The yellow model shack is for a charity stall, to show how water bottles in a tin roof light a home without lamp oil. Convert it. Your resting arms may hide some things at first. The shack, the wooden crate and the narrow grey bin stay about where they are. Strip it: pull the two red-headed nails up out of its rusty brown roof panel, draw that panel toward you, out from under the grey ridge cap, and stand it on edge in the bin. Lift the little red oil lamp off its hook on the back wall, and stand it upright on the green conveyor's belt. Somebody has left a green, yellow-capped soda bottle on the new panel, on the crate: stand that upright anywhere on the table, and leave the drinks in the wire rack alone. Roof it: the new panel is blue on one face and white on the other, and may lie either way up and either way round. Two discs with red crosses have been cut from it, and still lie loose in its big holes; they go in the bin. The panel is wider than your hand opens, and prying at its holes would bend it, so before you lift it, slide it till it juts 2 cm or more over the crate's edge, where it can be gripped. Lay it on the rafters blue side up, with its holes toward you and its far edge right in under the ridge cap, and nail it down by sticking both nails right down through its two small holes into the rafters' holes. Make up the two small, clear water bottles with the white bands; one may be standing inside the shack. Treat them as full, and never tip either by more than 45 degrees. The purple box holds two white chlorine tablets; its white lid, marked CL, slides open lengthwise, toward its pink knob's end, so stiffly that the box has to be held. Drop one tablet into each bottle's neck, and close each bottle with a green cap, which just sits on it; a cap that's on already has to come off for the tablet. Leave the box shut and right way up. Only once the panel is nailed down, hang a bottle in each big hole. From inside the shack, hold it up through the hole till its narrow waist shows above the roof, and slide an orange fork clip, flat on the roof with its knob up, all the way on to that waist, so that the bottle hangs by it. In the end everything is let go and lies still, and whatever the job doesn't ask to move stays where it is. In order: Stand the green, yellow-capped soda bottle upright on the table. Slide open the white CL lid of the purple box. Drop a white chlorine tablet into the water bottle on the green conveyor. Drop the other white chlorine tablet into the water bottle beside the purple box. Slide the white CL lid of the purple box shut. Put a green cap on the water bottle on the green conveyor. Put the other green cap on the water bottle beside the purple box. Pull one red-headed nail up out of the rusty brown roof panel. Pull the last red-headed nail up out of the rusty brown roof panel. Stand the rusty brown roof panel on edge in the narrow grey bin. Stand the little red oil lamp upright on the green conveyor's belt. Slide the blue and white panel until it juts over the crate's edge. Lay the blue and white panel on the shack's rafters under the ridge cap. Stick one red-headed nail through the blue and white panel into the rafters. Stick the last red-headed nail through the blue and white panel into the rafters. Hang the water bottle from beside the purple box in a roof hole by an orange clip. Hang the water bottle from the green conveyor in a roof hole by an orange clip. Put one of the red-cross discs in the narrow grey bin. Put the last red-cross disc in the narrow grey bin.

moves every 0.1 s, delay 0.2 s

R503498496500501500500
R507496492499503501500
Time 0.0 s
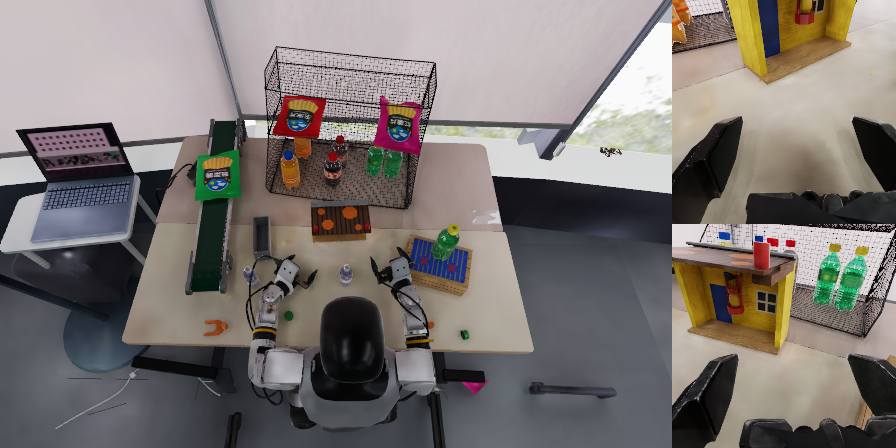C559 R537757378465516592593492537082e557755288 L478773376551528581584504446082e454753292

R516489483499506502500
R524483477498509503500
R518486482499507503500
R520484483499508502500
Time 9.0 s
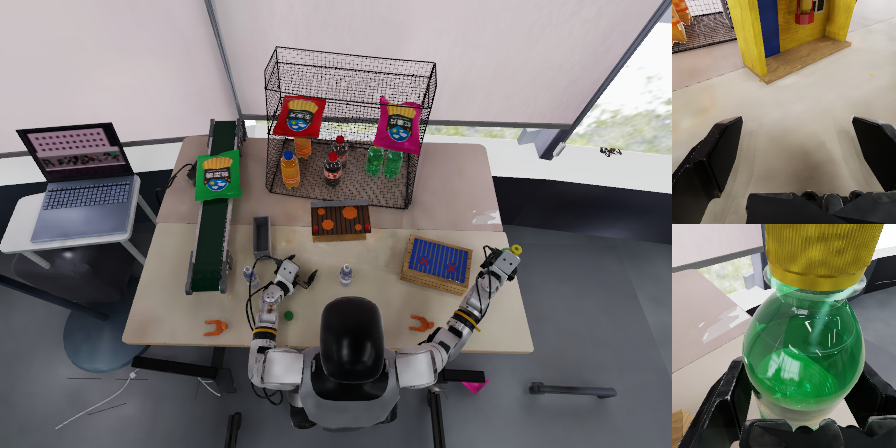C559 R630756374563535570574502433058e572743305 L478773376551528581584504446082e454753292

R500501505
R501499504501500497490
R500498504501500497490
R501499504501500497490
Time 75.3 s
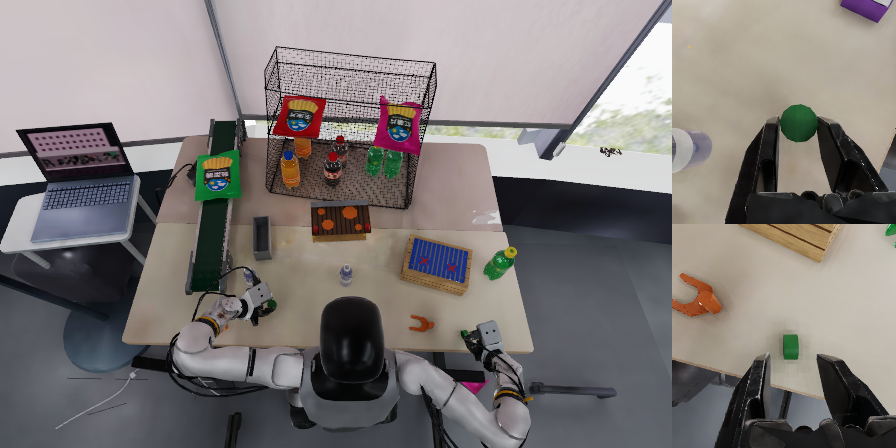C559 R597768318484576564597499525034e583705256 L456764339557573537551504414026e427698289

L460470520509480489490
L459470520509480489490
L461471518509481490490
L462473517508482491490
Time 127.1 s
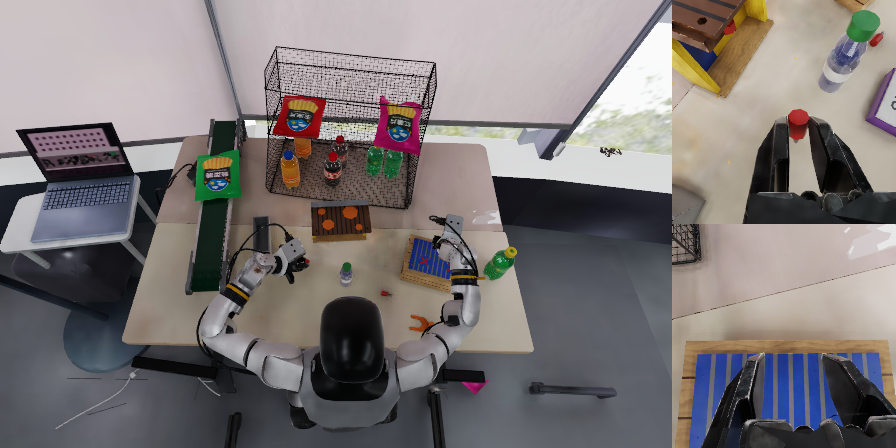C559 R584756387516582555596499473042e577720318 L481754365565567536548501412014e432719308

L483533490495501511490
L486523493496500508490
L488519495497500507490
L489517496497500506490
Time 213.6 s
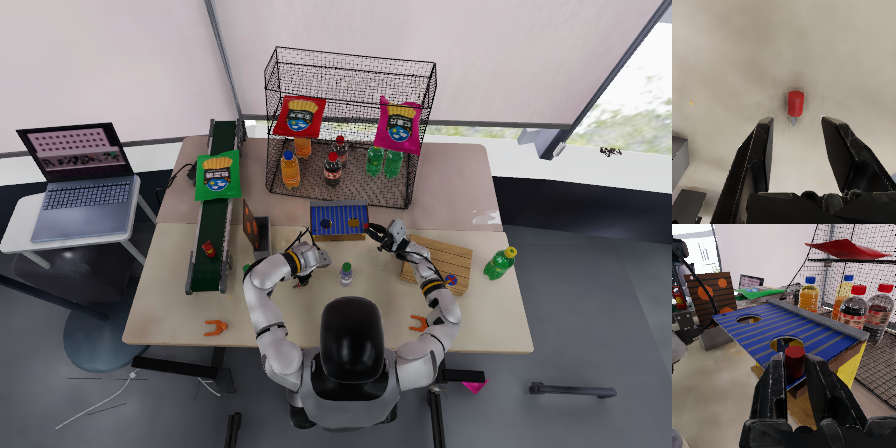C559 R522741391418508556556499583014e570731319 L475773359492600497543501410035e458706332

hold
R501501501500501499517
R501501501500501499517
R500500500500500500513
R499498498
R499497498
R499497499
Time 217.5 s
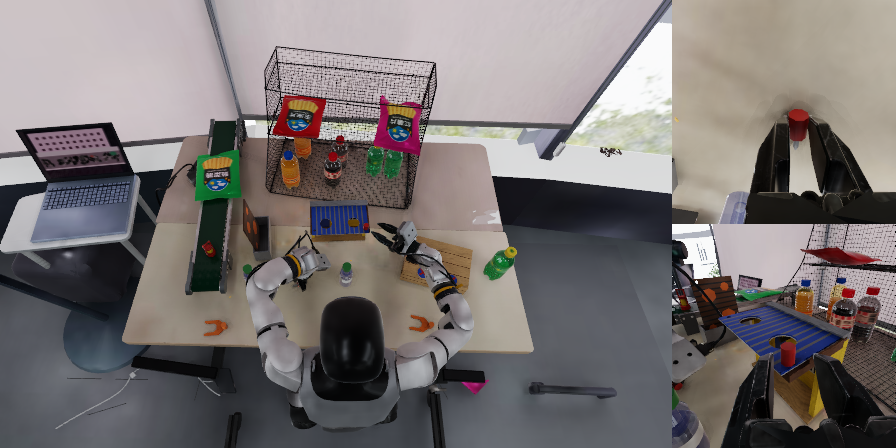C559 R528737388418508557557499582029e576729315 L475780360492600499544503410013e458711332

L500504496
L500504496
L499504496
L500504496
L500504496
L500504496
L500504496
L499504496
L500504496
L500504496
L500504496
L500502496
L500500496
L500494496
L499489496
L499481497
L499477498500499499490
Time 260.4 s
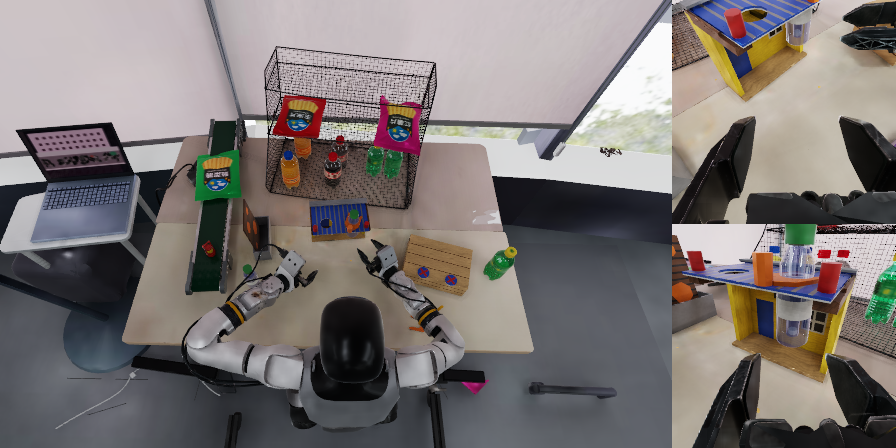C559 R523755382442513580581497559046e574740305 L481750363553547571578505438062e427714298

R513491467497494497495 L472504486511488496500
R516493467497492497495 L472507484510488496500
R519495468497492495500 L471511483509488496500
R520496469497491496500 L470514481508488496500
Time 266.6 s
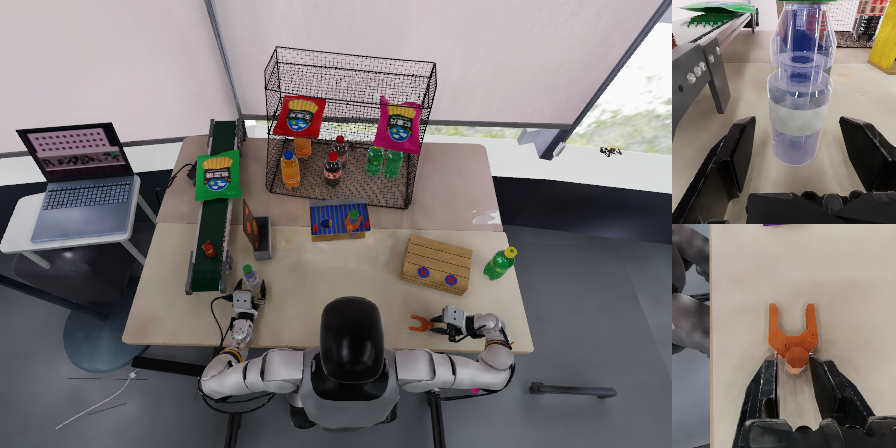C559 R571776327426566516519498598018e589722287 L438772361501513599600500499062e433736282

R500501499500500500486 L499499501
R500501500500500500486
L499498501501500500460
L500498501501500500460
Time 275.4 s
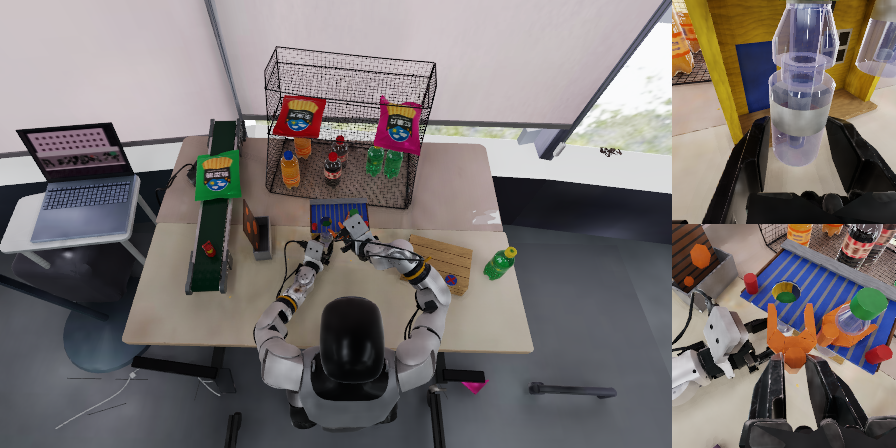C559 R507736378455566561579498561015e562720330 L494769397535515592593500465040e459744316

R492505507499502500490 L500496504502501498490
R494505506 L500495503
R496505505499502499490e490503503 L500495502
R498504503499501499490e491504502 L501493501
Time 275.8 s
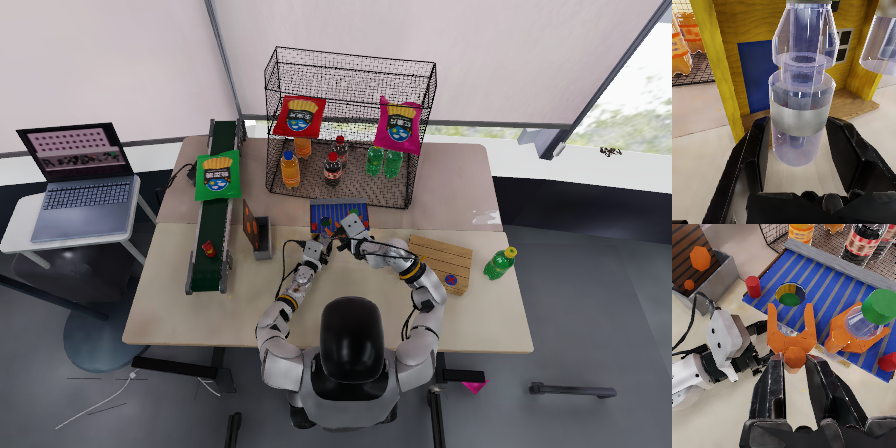C559 R504738380455566560580500560015e560721330 L494769398536514592593500463040e460744316

R499502502498501499490 L500492501
R503500503 L500489501
L501488501
R499498500 L501490501
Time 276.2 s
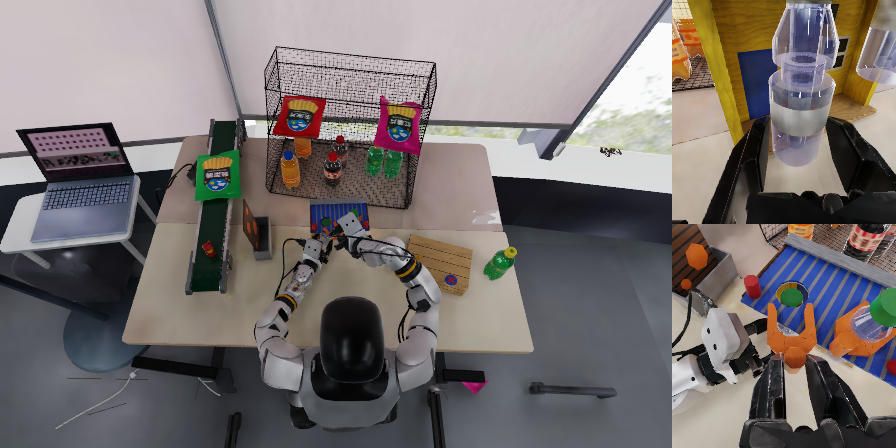C559 R503740381456568559581501559015e557722331 L494767398537513592593500463040e459744316

R499498500 L501491500
R499498500 L500491501
R499498500 L500489501
L501491501
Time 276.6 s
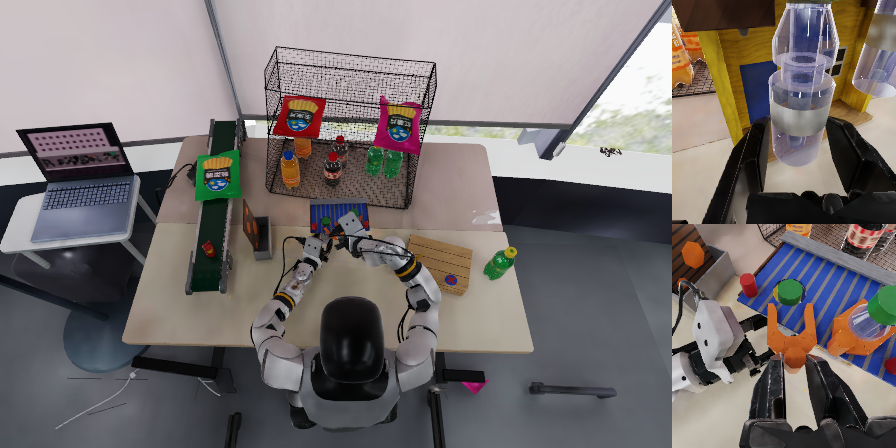C559 R504740381457568559581500558015e557722331 L494764398537513592593500463040e457743316

L500490501
L500490501
L500492502
L500494502
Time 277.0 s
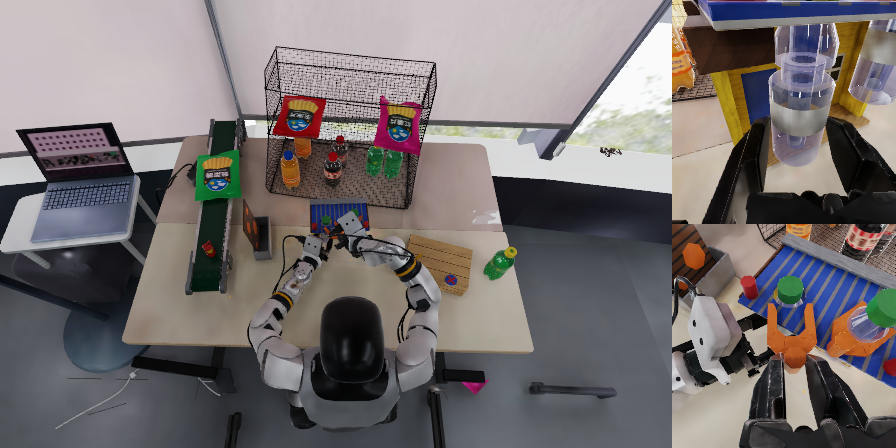C559 R503739381457568560581500558015e557722331 L494762398537514592593500462040e456742316

L500496502
L500496502
L499496502
L499496502
L499497502
L500498501
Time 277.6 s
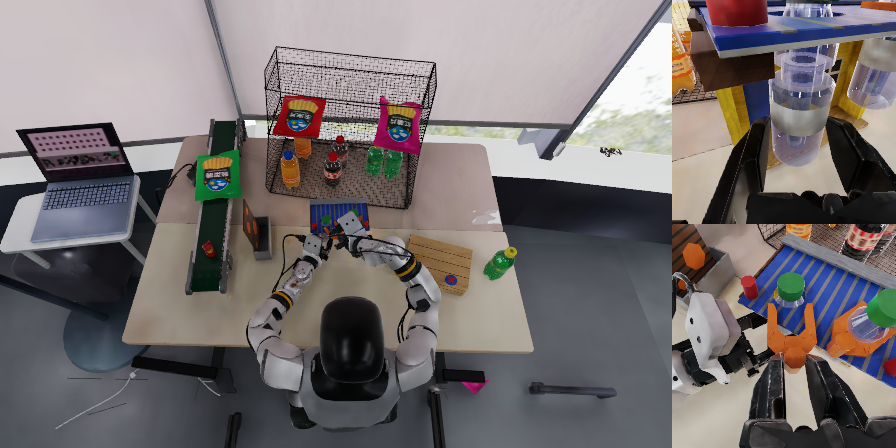C559 R503739381457568560581500558015e557722331 L494761398537513592593500462040e455742316

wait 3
L500499500
R500501500
R500502499500499499490
R501503499 L500498500
R502505500 L499497500
R503505500 L499496500501501500490
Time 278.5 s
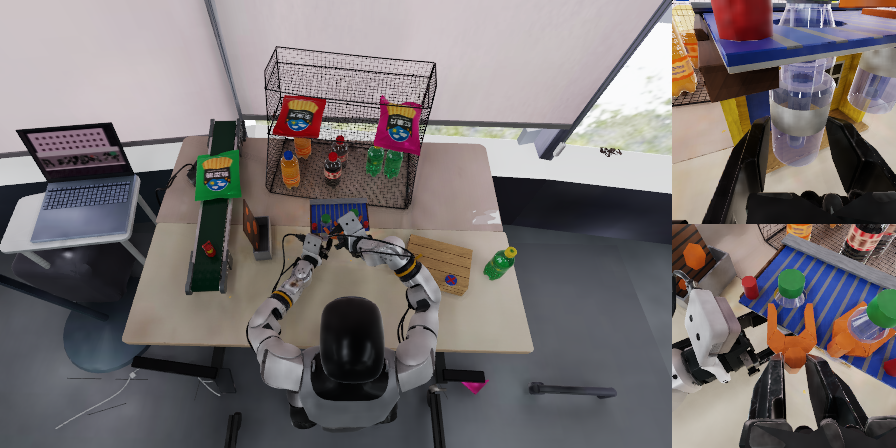C559 R503739381457568559581500559015e557722331 L494760398537513592593499463040e455741316

R503505500500501499490 L499494500
R503504501 L499492500
R502503501 L500491500
R502503501 L500492501
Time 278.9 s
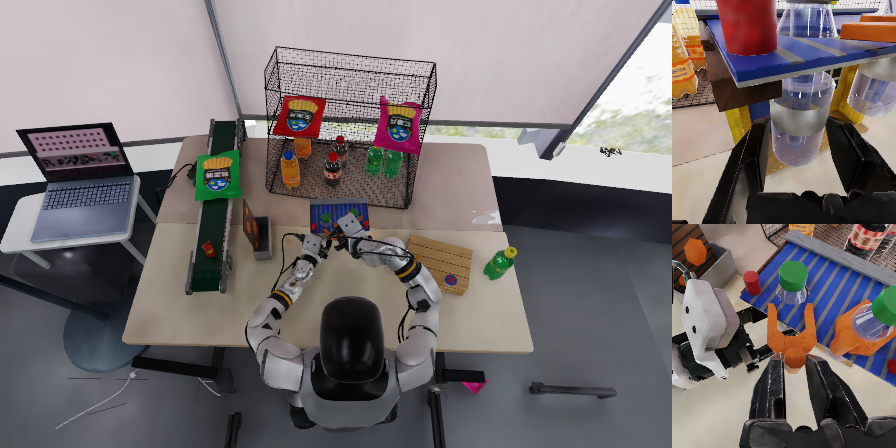C559 R503740381457568559580499560015e557722331 L494759398538512592593500462040e454741316

R502503501 L499493501
R502503501 L499492501
R502502501 L499492500
L499493500
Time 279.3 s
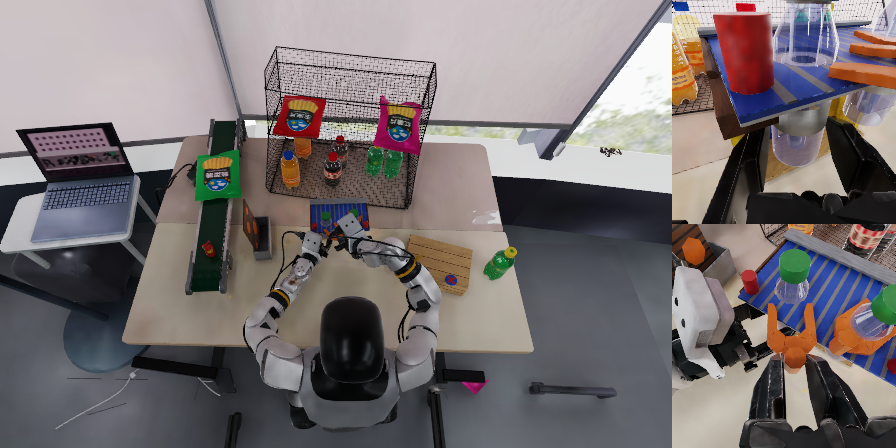C559 R504741381457568559581499559015e557722331 L494756398538512592592500462040e453740316

L499495500
L499496501
L499497501
L498498501
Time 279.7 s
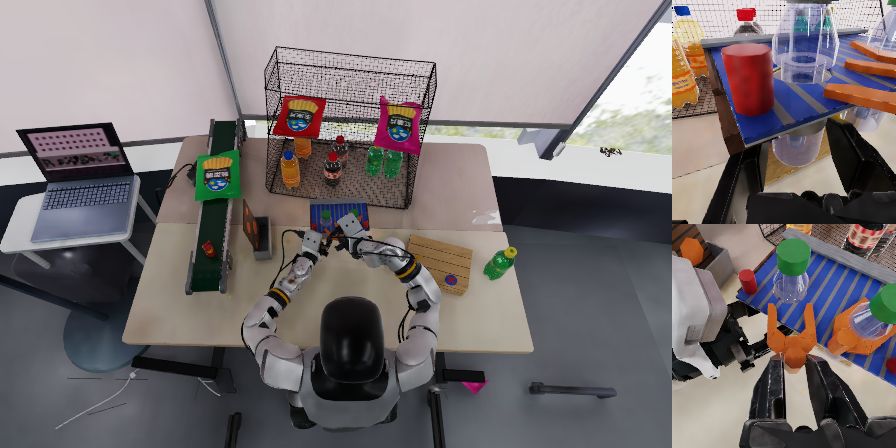C559 R504741381457568560581499559015e557722331 L494755398538512592592500462040e452739317

L498498501
L498498501
L498498501
L498498501
L499498501
L499498501
L499498501
L499498500
L499498500
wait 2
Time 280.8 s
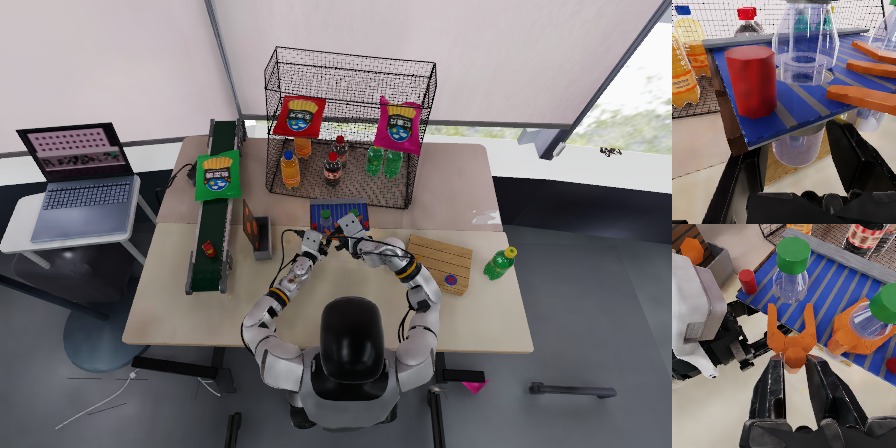C559 R504741381457568560581499559015e557722331 L494754398538513592592500462040e452739317

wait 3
R499500501
R499500502
R497500505
R495501507
R493501509
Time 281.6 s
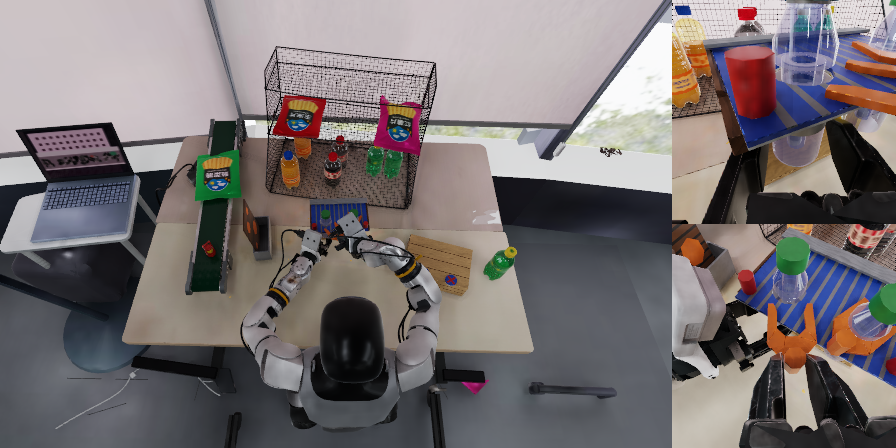C559 R504741381457568559581499559015e557722331 L494754398538513592592500462040e452739317

R493501509501500500490
R493501510
R493502509
R493502509501500500490
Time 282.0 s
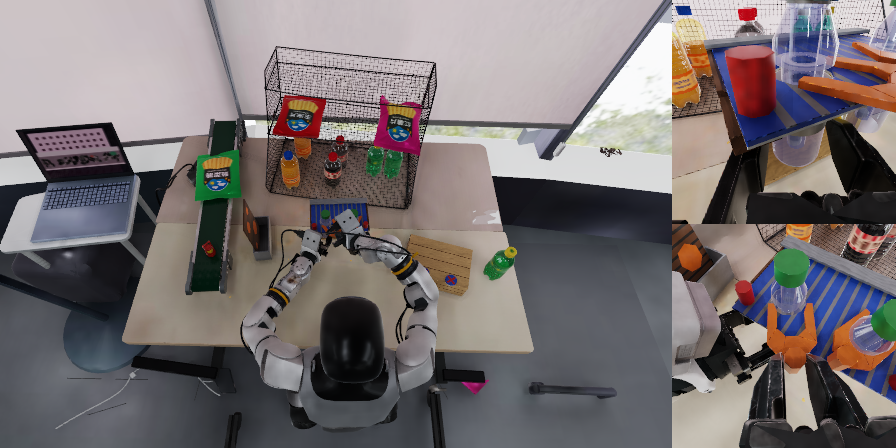C559 R502741384457568560581499559015e555721332 L494754398538513592592500462040e452739316

R494502508
R494502508
R495502508501501500490
R496501505
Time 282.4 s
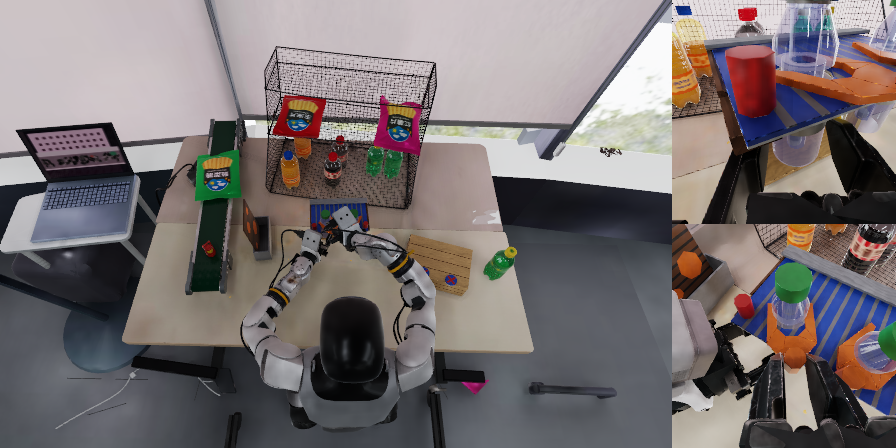C559 R499741387456567560581499559015e553720333 L494754398538513592592500462040e452739316

R497501505
R497501506
R497502505501500500490
R498502504
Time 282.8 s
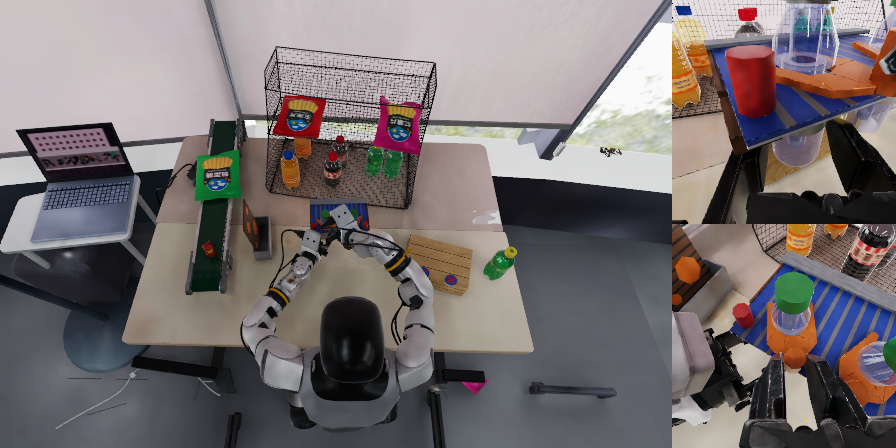C559 R498741389456566561581499559015e551719333 L494754398538513592592500462040e452739316

R499501503
R499502503
R499501502
hold
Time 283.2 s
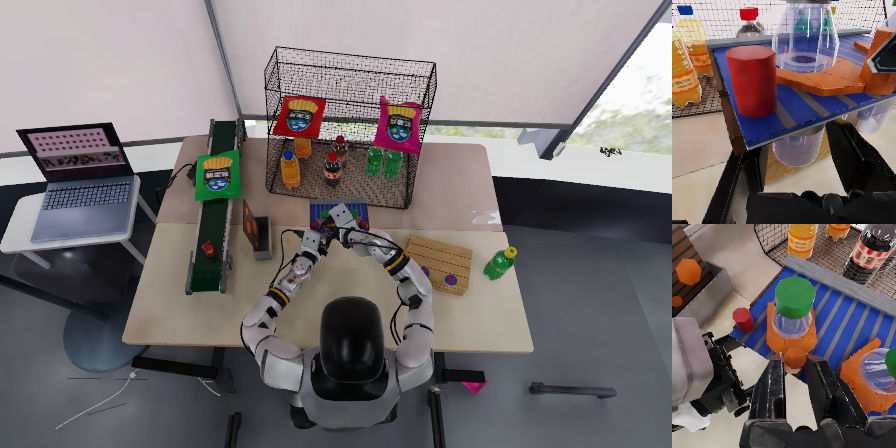C559 R497741390456565561580499559015e551719334 L493754398537513592593499463040e452739316

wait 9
R500501501500501500514
R500501501500501500510
R500501501500501500507
R497496501
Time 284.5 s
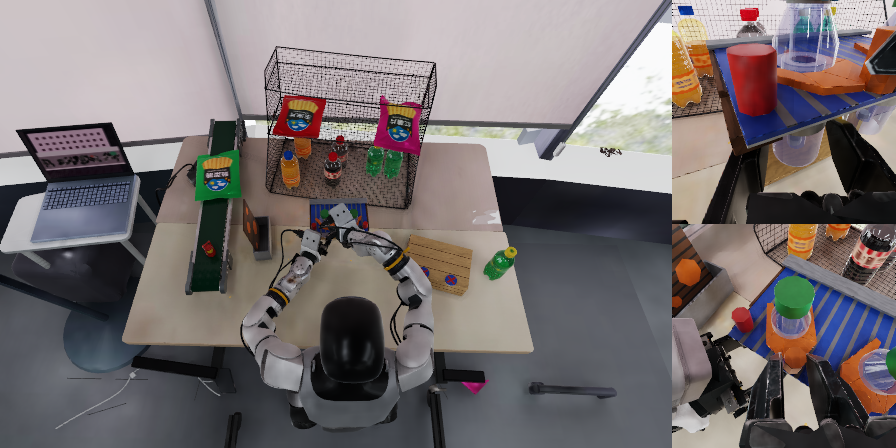C559 R497742390456566561581499559020e551719334 L493754398537512592593499462040e452739316

R497496501
R498496501
R498496500
R498497500
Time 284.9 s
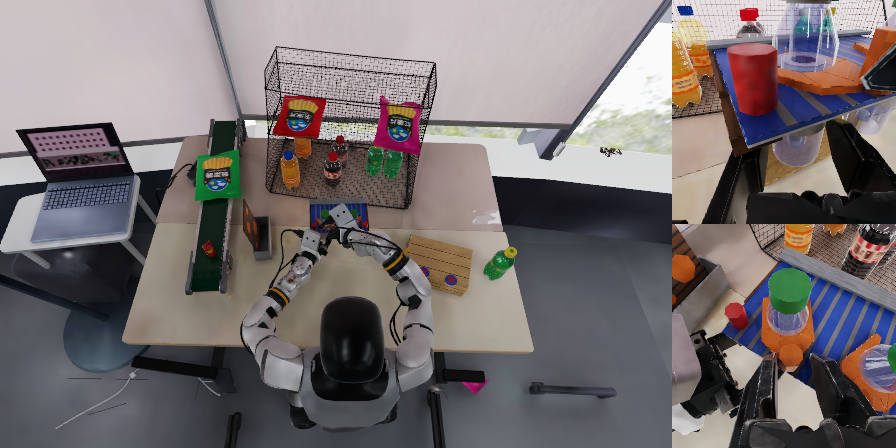C559 R498743390457567561581499558024e550719334 L493754398537512592593499462040e452739316

R498497500
R499498500
hold
hold
hold
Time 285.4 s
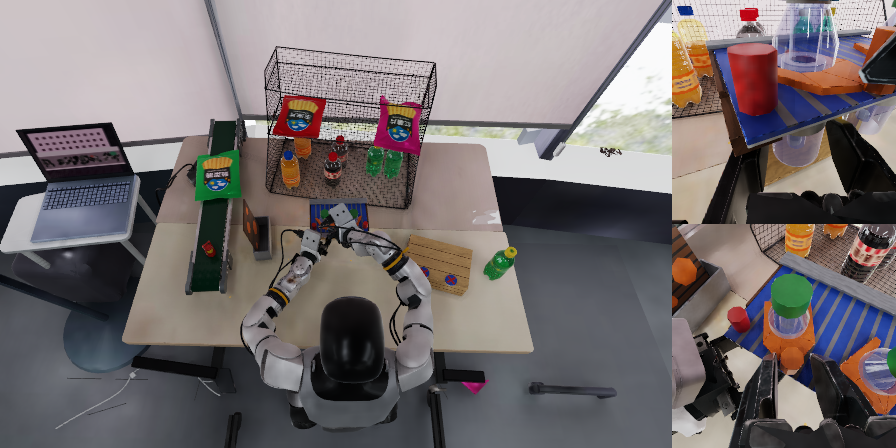C559 R497742390457566562581499558024e550719334 L493754398537512592593499462040e452739316

R501498499
R502496498 L501501500
R504491495 L501502500
R505489493 L501502500
R504490493 L501502500
R503492494 L500503499
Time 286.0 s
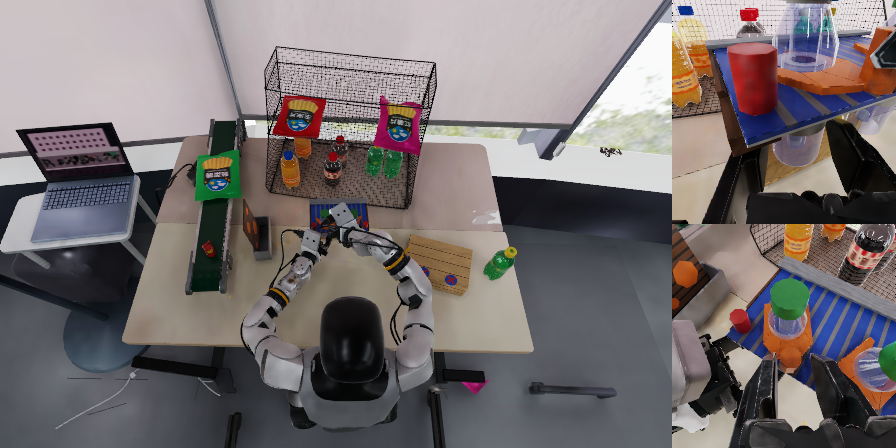C559 R498740390457565562582499558024e551718334 L494754398537512592593499463040e452739317

R503493494 L500503499
R503493495 L500503499
R503493495 L500503499
R503495496 L500503499
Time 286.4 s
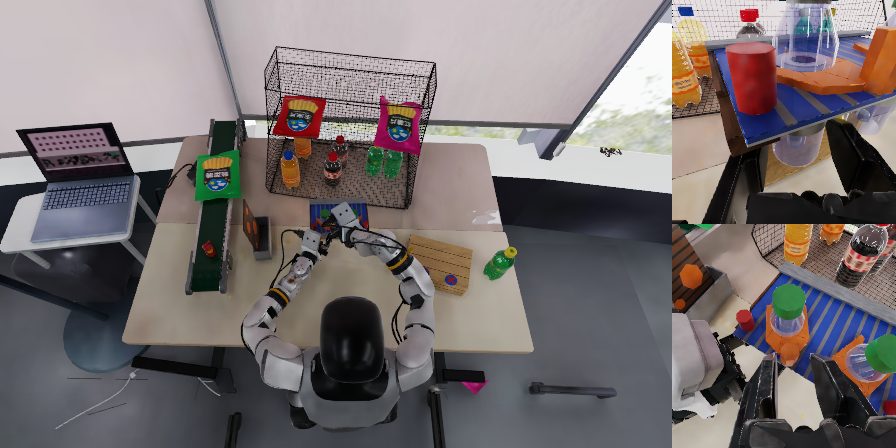C559 R499737388457565562582499558024e552717334 L494754398537512592593499463040e452739317

R503495496 L500503499
R503495496 L500503499
R502497497 L500503499499500500514
R501499498 L500502499499500500513
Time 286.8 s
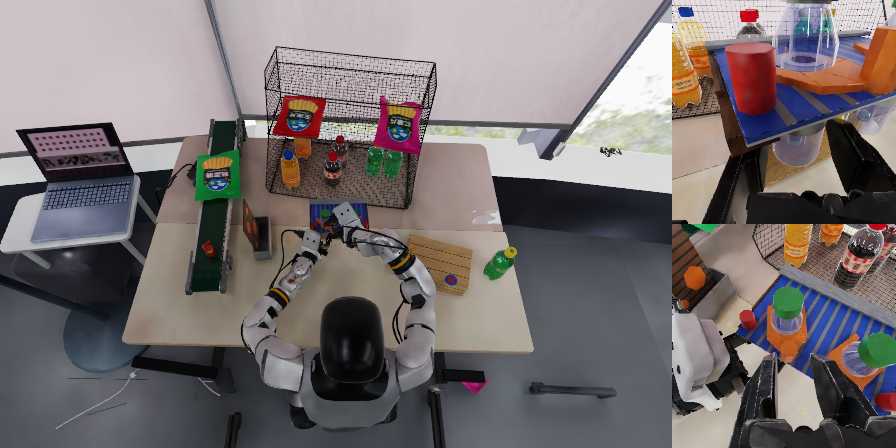C559 R500734387457565562581499558024e553717334 L494754398537512592593500463040e452739317

L500502499499500500512
L497507499497499502500
L497507500497499502500
L497506500
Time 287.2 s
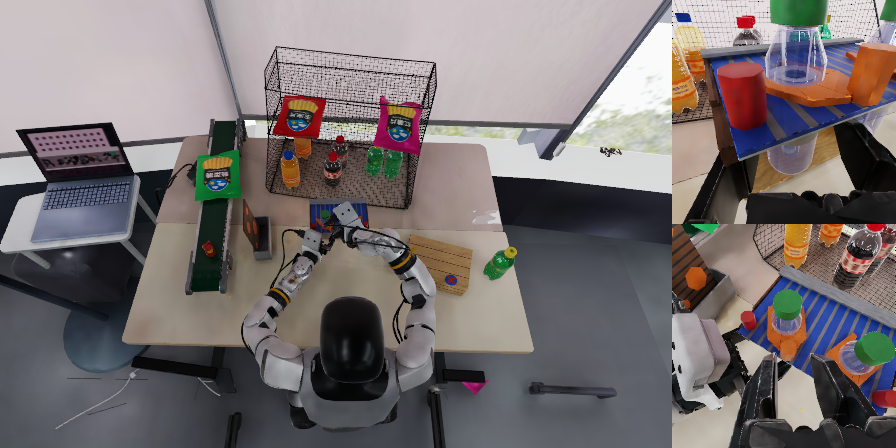C559 R500734386457565562582499558024e553717334 L495753398539510592592499461052e452739317

L497506500
L498504500
L498503500
L499503500
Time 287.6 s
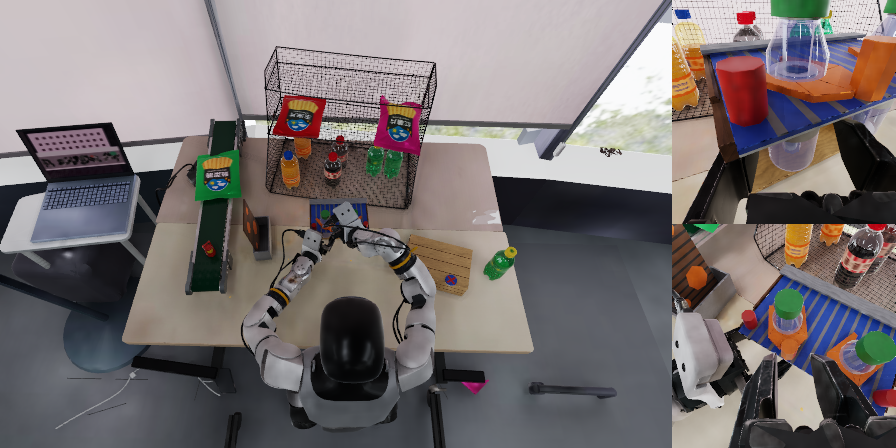C559 R500734386457566562581499558024e553717334 L494754398538511592592500462052e452739317

L499502500
L499502500
hold
hold
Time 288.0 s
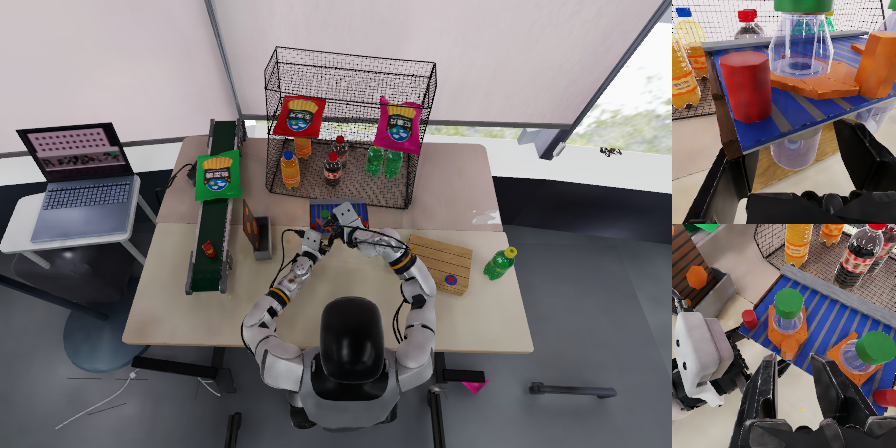C559 R500734386457566562581499558024e553717333 L494754398538512592592500462052e452739317

R505500499502501500500 L499501497
R509499497503503501500 L498501494
R519497492506507503508 L497501488
R526495488509511504508 L496501484
R533492485512513505512 L495501481
